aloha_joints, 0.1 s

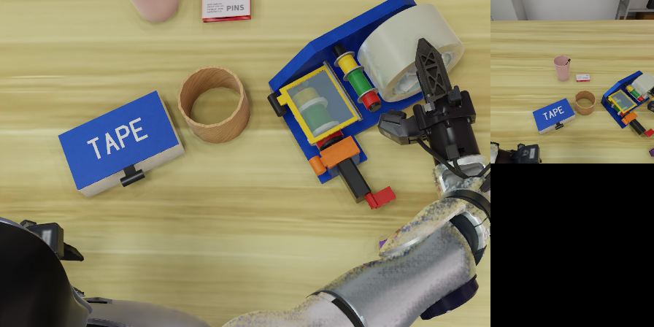R joints -48 -49 118 63 14 -22 -67, 375 -279 116, 96 26 5, 9 -13 -99, 30. L joints -47 97 -88 -43 -48 17 -25, 114 119 85, -5 -57 -82, 96 20 -20, 40. Camera 1 -204 877, 30 15 -94, 6 -99 -14
[-0.828, 1.701, -1.534, -0.747, -0.839, 0.304, -0.438, 0.47, -0.845, -0.858, 2.052, 1.102, 0.251, -0.391, -1.164, 0.35]

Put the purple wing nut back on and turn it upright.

[-0.828, 1.701, -1.534, -0.747, -0.839, 0.304, -0.438, 0.48, -0.834, -0.930, 2.075, 0.988, 0.228, -0.350, -1.226, 0.35]
